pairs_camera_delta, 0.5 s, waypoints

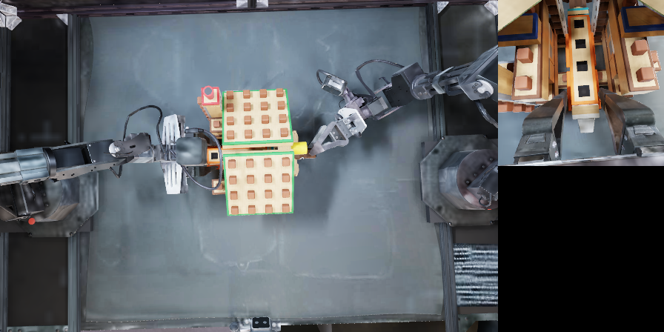R 133 -32 779, -84 53 -1, 1 0 -100, 45. L -78 -22 773, 72 1 69, 4 100 -6, 41. Camera 856, -1 -7 -100

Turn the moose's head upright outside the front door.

R: position x=+41 y=-24 z=+1 rotation rx=-0.1 ry=-0.1 rz=-0.3 grip=+1 | L: position x=-34 y=+1 z=-41 rotation rx=+0.0 ry=+0.5 rz=+0.0 grip=+1
